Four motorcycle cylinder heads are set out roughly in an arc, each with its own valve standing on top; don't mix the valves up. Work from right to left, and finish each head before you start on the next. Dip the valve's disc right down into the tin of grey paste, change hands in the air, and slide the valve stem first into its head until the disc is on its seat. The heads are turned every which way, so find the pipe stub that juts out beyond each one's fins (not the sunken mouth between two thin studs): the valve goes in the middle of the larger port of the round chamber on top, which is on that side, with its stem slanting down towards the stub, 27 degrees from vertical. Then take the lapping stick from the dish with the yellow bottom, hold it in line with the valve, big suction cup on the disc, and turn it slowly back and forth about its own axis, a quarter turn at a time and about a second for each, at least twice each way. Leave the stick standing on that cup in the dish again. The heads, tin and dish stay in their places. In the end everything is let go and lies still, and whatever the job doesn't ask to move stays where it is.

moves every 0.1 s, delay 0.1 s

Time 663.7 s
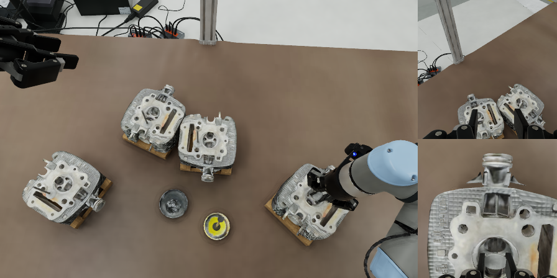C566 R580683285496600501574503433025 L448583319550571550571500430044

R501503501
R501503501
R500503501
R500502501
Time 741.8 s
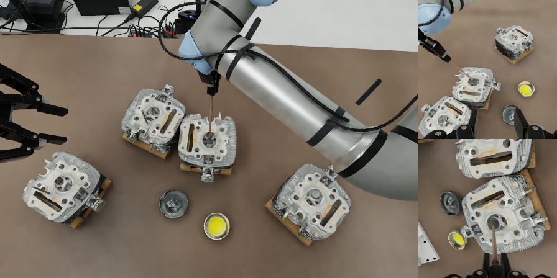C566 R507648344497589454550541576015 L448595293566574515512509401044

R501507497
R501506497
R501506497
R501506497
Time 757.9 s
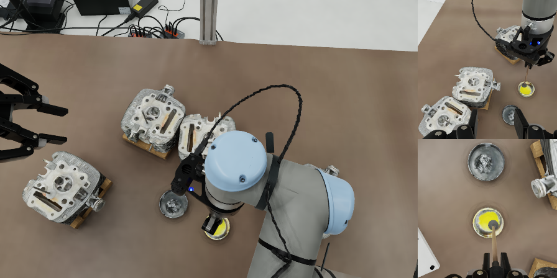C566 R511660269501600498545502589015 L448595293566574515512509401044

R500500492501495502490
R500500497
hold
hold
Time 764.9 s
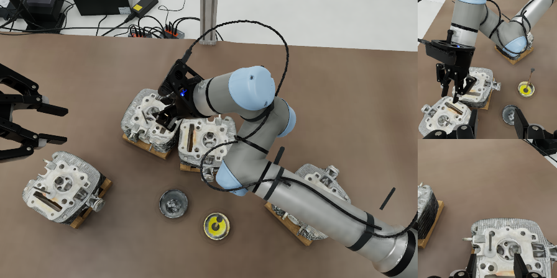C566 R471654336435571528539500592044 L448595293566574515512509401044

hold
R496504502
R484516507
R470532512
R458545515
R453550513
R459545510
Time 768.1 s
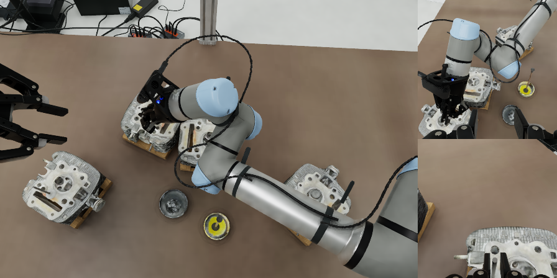C566 R457669341435571528540500592006 L448595293566574515512509401044

R499500499500500500495
R499500499500500500495
R499489499500500500495
R499479499
R506469483498507499495
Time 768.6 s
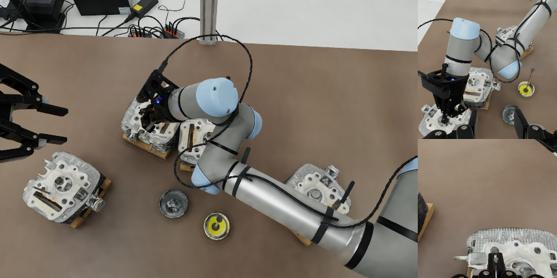C566 R457668340435571528540500592006 L448595293566574515512509401044

R513461467497514497495
R520457453496521496495
R523455441495525494495
R519465451496521495495
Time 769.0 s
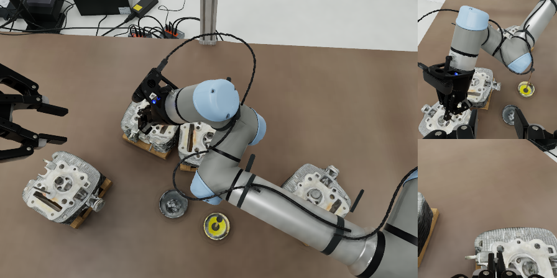C566 R459659333441573534550501586006 L448595293566574515512509401044

R515476465497515497495
R509486480498508498495
R505494490499504499495
R502498495
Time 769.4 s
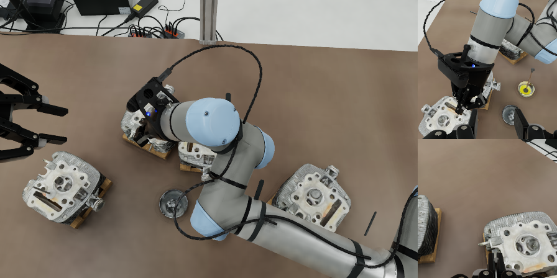C566 R463653325447576539560501580006 L448595293566574515512509401044

R501499498
hold
hold
hold
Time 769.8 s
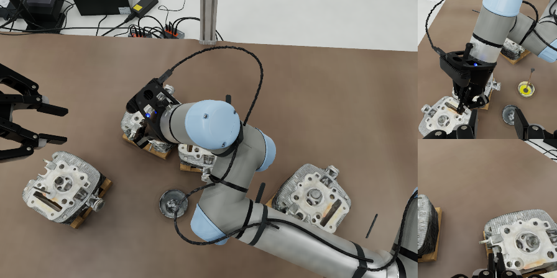C566 R463652324448576539561501579006 L448595293566574515512509401044

hold
R501510493499502500495
R507532474497509498495
R516560447495517496495
R527582418494525494495
R524570428495522495495
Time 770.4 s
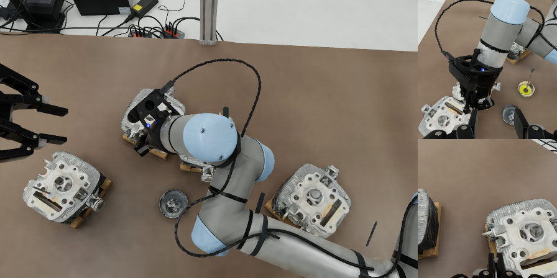C566 R465662316453578541568502573006 L448595293566574515512509401044

R531572416496524495495
R533564417498522495495
R531552426499519496495
R524536446499513497495
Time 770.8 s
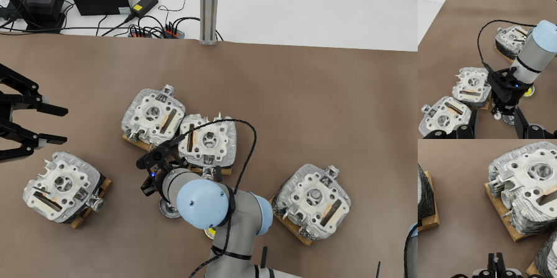C566 R472679296465581546581501559006 L448595293566574515512509401044

R515521466500508498495
R508510482500504499495
R504505491
R502502496
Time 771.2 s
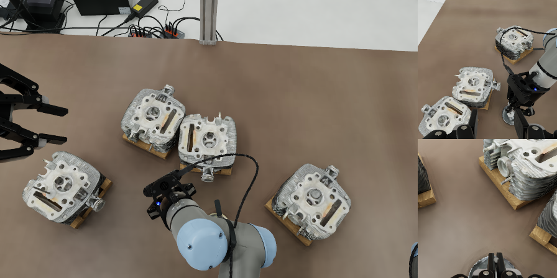C566 R476684288469582548585500553006 L448595293566574515512509401044

R501500498
hold
hold
hold
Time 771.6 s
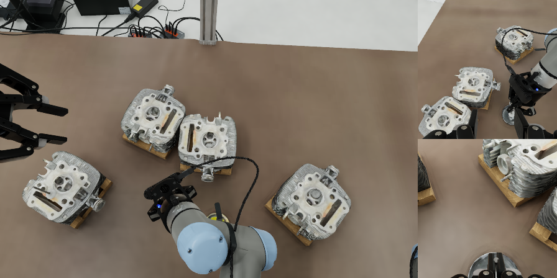C566 R476684288470582549585500553006 L448595293566574515512509401044

hold
R499510501
R499528501
R500538501
R500534501
R500525500
R499514500
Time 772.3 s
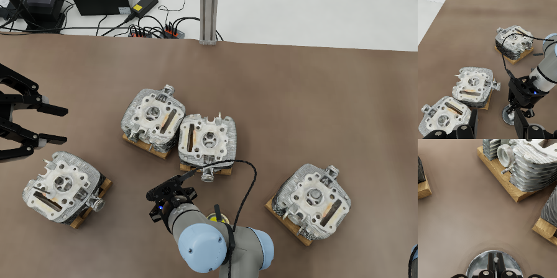C566 R476692288470582549585500553006 L448595293566574515512509401044

R499507500
R499503500
hold
hold
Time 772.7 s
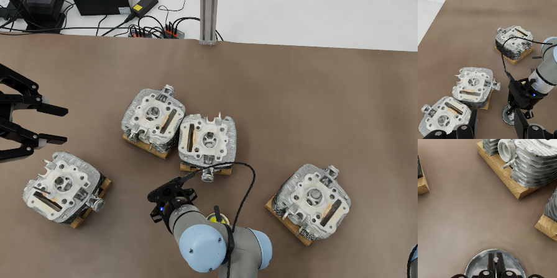C566 R476694288469582549585500553006 L448595293566574515512509401044

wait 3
R501481499
R501463499
R506444507500500508495
R510428515501500517495
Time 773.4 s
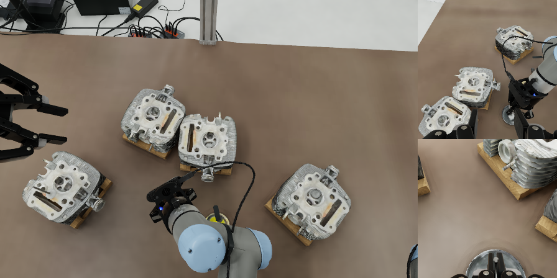C566 R476690288469582549585501553006 L448595293566574515512509401044

R515420524502500524495
R517416528502500530495
R514433523501500524495
R515432523501499525495
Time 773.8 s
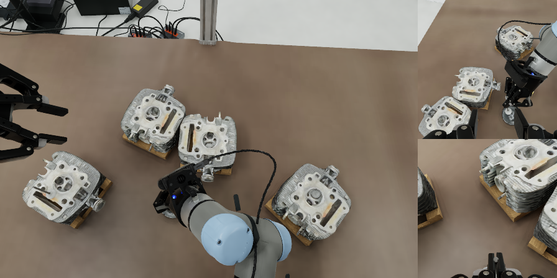C566 R479673293454573550583517553006 L448595293566574515512509401044

R516430524500499526495
R518424527499498529495
R519418529499498532495
R520415530498497533495
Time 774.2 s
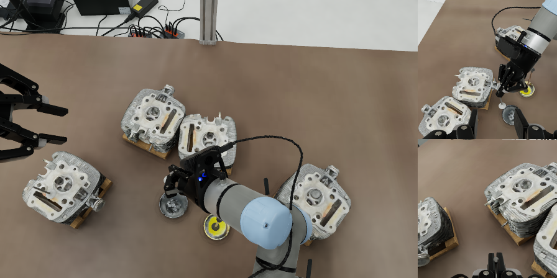C566 R482657299438561549577535553006 L448595293566574515512509401044

R516433523499497526495
R517432523498496526495
R517431523498495526495
R519426526497495529495
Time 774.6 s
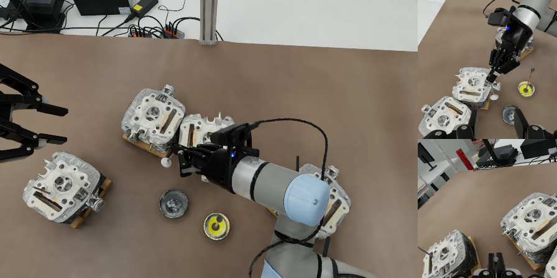C566 R486640305424545547565553555006 L448595293566574515512509401044

R517429524496494531495
R516436522495493532495
R511452515480499533495
R507468509464505532495
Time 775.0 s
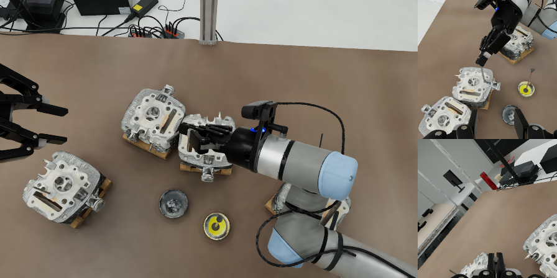C566 R490625311413526542547570554006 L448595293566574515512509401044

R505480505449510532495
R502488502438513531495
R501492501433514531495
R500494501430515531495
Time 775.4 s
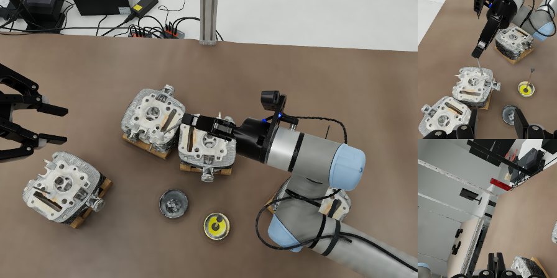C566 R491621312410519539527595515006 L448595293566574515512509401044

R500495500429515531495
R500495499428515531495
R500496499437513527495
R500496499445511523495
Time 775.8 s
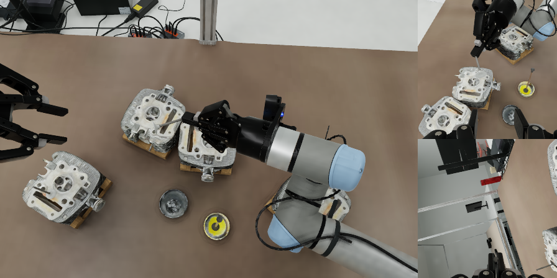C566 R491621313410519539500590457006 L448595293566574515512509401044

R500496499462508516495
R500496499476505510495
R500496498487503506495
R500497498494501503495
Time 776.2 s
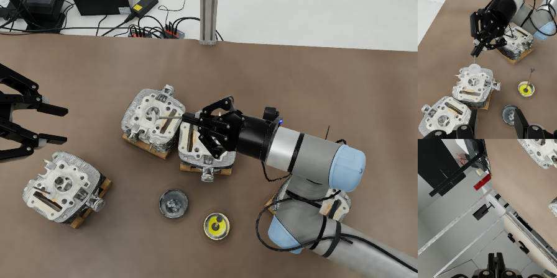C566 R491621313410519539486572432006 L448595293566574515512509401044

R500497498497501501495
R500496499
R500496499
R500497499
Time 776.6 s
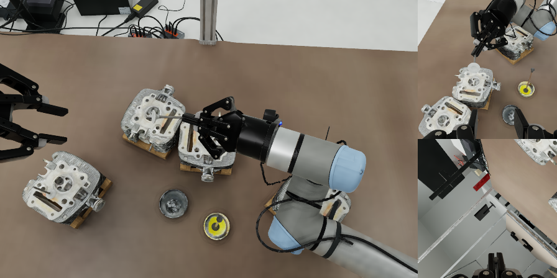C566 R491621313410519539484570430005 L448595293566574515512509401044

hold
hold
hold
hold
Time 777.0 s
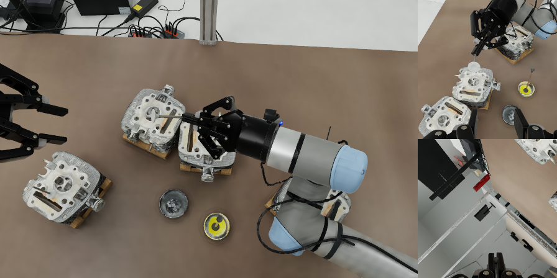C566 R491620312410519539484570430005 L448595293566574515512509401044

hold
hold
L513507510
L542522530
L574537548
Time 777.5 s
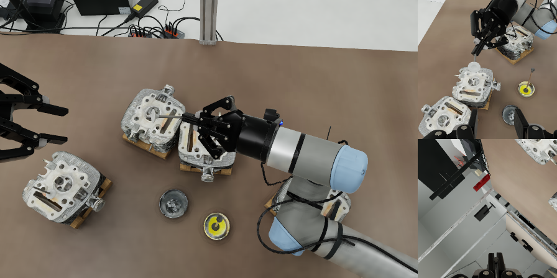C566 R491620312410519539485570430005 L448595294566574515512509401044

L583539550
L569532540
L547521525
L527511513
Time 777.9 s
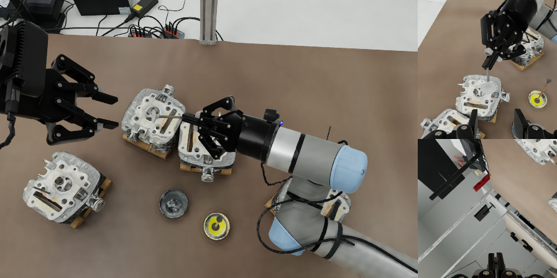C566 R491620312410519539485570430005 L465604305566574515512509401044

L514505506
L507502503
L504501501
hold
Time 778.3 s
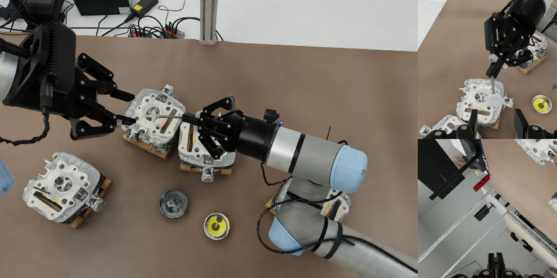C566 R491620312410519539485570430006 L470606307566574515512509401044

hold
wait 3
L507509502
L522527505
L530537506
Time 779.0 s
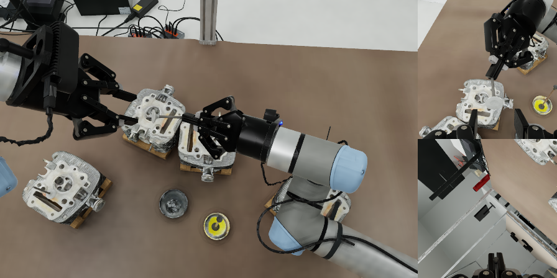C566 R491620312410519539485570430006 L471607307566574515512510401044

L527533505
L520524503
L511514502
L506507501
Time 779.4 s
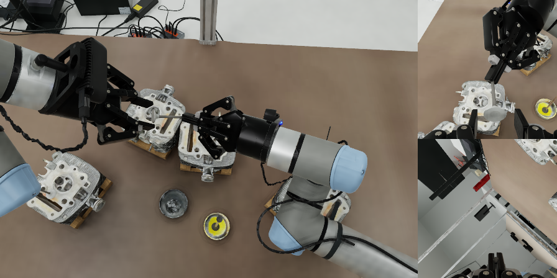C566 R491620312410519539485570430006 L477615308566574515512509401044

L502503501
hold
L498498500
L498497500
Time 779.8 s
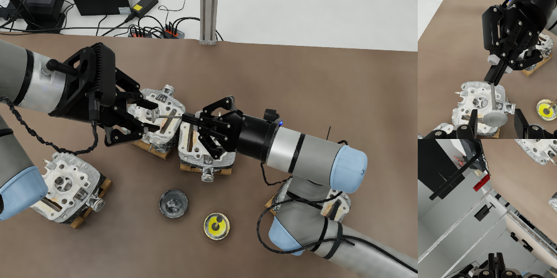C566 R491620312410519539485570430006 L478616309566574515512509401044

L498497500
L498497500
L498497500
L498499500
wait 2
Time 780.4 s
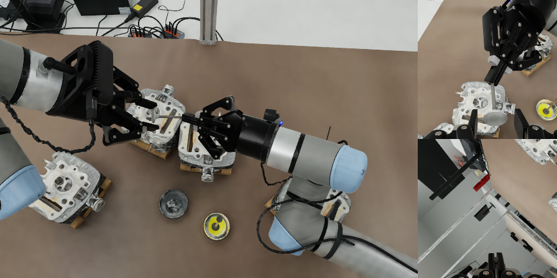C566 R491620312410519539485570430006 L478615309566574515512509401044

hold
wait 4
L501500500500500500460
L501500500500500500460
L501500500500500500460
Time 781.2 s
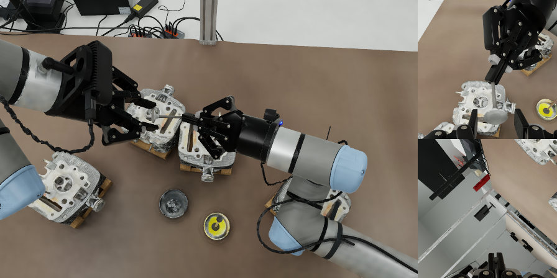C566 R491620312410519539485570430006 L478615309566574515512510401044

hold
L501499499500500500470
L501499499500500500475
L501499499500500500475
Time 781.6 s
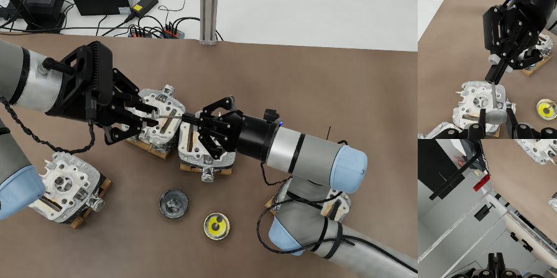C566 R491620312410519539485570430006 L478615309566574515512510401026

R500500500500500500538 L501499499500500500475
R500500500500500500538
R500500500500500500538
R500500500500500500538
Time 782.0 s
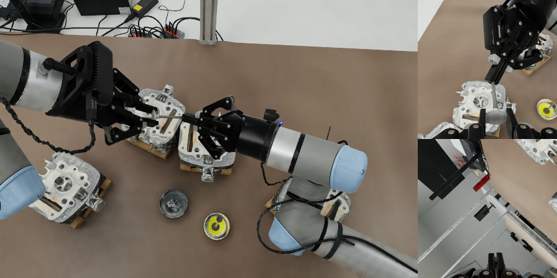C566 R491620312410519539485570430019 L478615309565574515512510401026

R504494499500500500525
R509488497500500500510
R522475491
R535464487
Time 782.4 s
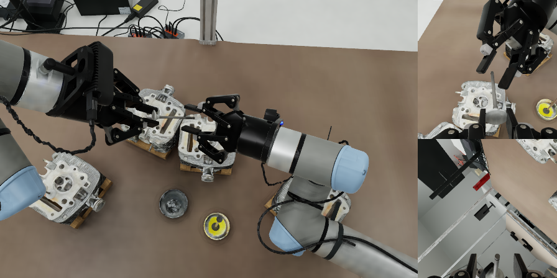C566 R492618312410519539485570430043 L478615309566574515512510401026

R552456491501502492500
R565452496502504484500
R575450502503505476500
R561462503503504479500
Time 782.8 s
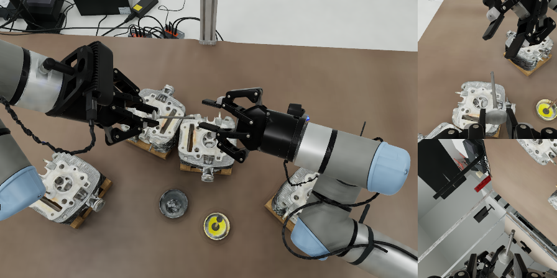C566 R504608310412525541489572431043 L478615308566574515512510401026

R564462505503504476500
R567461506502504474500
R574457508502504471500
R580453508502504468500
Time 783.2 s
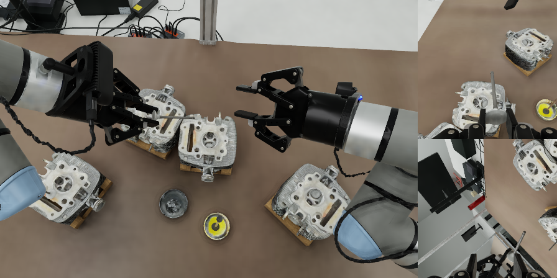C566 R519598311421542544502574433043 L478615308566574515512510401026

R563463506501503475500
R565462506501503475500
R558468505500502474500
R554469505500502471500
